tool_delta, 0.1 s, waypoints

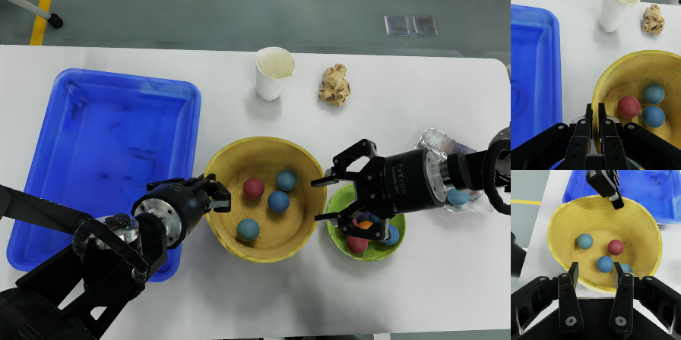R 140 525 123, -66 75 -2, -6 -3 100, 48. L -32 571 162, 31 78 54, 95 -26 -17, 9. Camera 714, 8 95 30, 100 -8 0

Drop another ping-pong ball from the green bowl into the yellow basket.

R451480468506486450499 L500500500500500500491
